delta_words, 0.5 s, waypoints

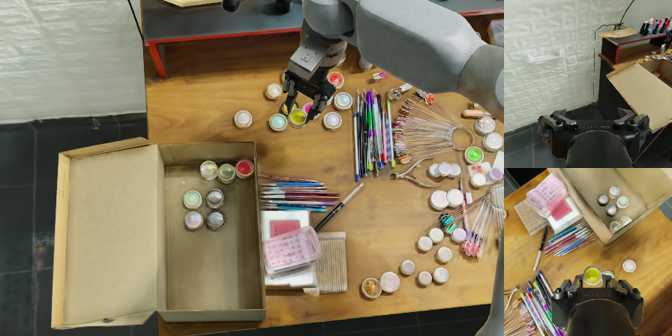R 89 1076 473, -13 97 -20, -84 0 55, 36. L -561 935 101, 23 59 78, 96 1 -29, 102. Camera 1201, 0 95 32, 100 0 0

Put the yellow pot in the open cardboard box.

R left 77 up 34 near 85 cw 4 close 7
